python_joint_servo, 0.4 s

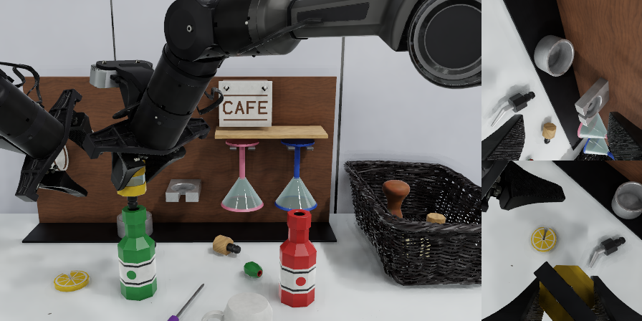R joints 49 136 -126 -3 49 4, 405 154 165, 39 44 -81, 71 -70 -4, 34. L joints 3 111 -73 -61 32 -14, 495 240 146, 59 -41 -70, 68 -22 70, 61. Camera -185 29 355, 96 -2 -28, -2 -100 0
right.servo_j([0.860, 2.365, -2.205, -0.050, 0.860, 0.072])
right.gripper.move(0.034)
left.servo_j([0.057, 1.942, -1.281, -1.063, 0.557, -0.250])
left.gripper.move(0.061)

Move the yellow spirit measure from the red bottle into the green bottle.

right.servo_j([0.861, 2.370, -2.197, -0.050, 0.856, 0.075])
right.gripper.move(0.022)
left.servo_j([0.057, 1.942, -1.282, -1.063, 0.557, -0.250])
left.gripper.move(0.062)
